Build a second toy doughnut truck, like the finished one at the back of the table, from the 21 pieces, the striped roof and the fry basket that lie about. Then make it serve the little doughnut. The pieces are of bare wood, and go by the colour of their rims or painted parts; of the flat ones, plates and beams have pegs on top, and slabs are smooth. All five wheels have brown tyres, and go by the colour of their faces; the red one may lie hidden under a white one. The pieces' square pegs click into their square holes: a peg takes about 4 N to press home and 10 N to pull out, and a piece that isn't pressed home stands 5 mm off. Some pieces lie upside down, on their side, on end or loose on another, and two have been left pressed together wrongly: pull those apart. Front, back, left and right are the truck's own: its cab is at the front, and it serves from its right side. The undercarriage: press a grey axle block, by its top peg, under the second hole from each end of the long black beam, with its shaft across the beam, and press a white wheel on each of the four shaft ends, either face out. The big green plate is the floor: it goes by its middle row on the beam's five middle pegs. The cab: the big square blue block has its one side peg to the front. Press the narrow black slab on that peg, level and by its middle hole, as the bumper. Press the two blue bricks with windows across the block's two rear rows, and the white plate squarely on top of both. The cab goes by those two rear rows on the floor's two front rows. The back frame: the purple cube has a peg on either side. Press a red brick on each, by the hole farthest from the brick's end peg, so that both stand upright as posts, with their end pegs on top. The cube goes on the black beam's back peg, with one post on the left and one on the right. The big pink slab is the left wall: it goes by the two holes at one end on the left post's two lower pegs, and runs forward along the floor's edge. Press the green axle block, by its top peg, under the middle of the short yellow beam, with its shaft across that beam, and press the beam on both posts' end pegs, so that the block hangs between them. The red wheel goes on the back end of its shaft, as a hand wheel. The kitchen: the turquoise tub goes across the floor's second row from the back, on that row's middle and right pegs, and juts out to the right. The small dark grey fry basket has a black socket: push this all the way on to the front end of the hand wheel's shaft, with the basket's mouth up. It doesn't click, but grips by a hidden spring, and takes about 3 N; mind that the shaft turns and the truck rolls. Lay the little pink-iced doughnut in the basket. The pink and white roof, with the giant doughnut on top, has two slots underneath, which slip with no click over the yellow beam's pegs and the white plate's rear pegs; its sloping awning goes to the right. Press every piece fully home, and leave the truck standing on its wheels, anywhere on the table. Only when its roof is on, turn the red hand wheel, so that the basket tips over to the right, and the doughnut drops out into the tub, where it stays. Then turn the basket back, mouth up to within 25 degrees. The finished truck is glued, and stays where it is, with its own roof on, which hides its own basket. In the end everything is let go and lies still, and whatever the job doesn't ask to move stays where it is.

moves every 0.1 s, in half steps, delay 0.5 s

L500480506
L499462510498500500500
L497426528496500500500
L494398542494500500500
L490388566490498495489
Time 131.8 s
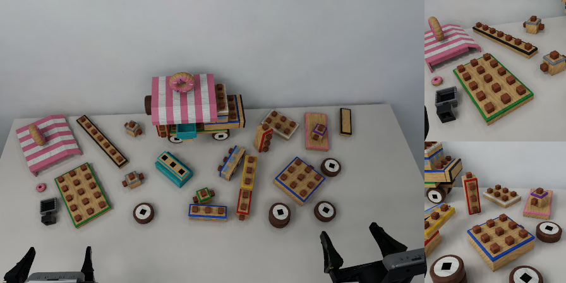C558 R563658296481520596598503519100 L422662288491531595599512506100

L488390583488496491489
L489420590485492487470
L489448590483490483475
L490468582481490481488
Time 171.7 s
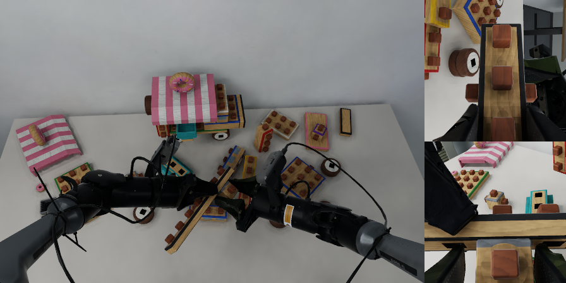C558 R502660316415533541550523583043 L498657315588543520544410499031

R502502500500502500470
hold
hold
hold
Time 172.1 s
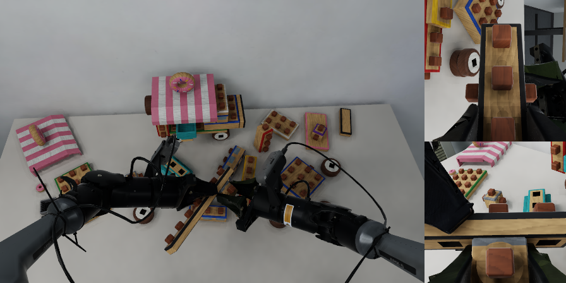C558 R502660316416534542551523583031 L498657315588543520544410499031

hold
L502498500500500498515
L502498500500500498515
L502498500500500498513
L498502502
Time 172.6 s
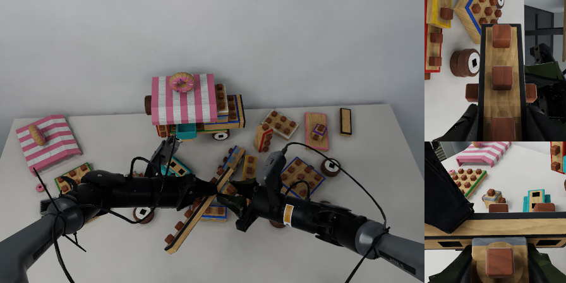C558 R502660316416533542551522583031 L498657315588543520544410499031

L496504504
L496504504
L496504504
L496506504
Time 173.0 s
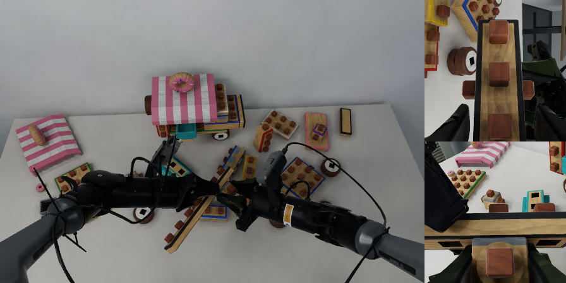C558 R502660317416533543551522583031 L499657315589542519543410498045

L496506504
L496506504
L496506504
L490502501
L484500497500498504500
L472494495
L464490494
L462490494
L466492492
L472496493
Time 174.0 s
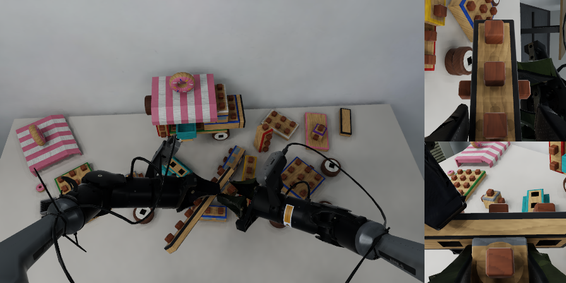C558 R502660316416533543551523583031 L499656314589542519543410498045

L478498495
L480498497504500508500
L478496499509502515500
L468492502519502523500
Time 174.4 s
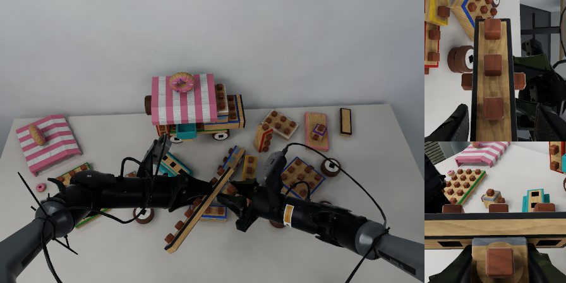C558 R502660316416533543551522583031 L493653314589542520543410497045

L459488510526500529500
L451480519534498536500
L447478525536496538500
L442472529538492538500
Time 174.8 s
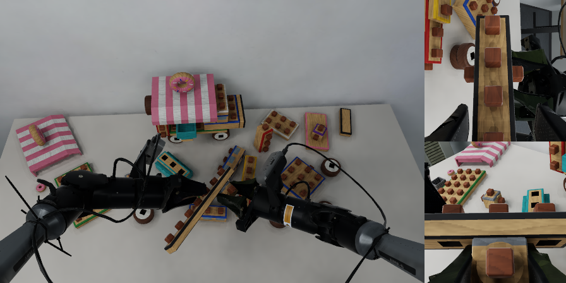C558 R502660316416534543551522583031 L491653312588545519546412494045

L438468533540490538500
R498494504506496498490 L436462535540488536500
R496488506514492499490 L434458537540488534500
R495478512524486497490 L432452536540486534500
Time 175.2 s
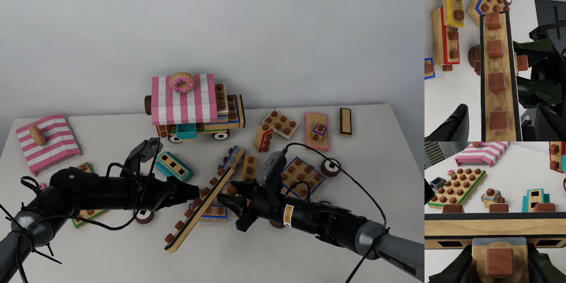C558 R502660316416534543551522583031 L485650312580555525560423478045

R497468518534480496490 L432446536542484532500
R497462520538476496490 L430440536542484532500
R497464516540476496490 L430434534542482530500
R499470512534478498490 L428428532544482530500
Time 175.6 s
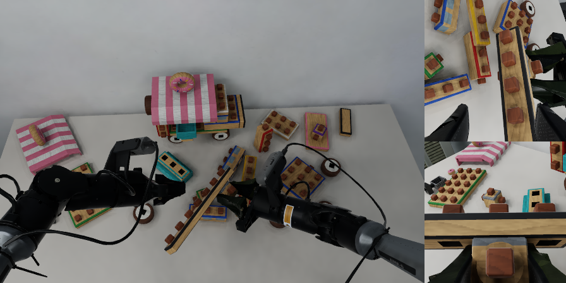C558 R502661316416534542550520585031 L477644314568563538573441465045

R499474510530482498490 L428422530544480530500
R500478508524486499490 L428416526545480528500
R500480506520488501490 L431412524545480526500
R500484506512492503490 L447432519533484518500
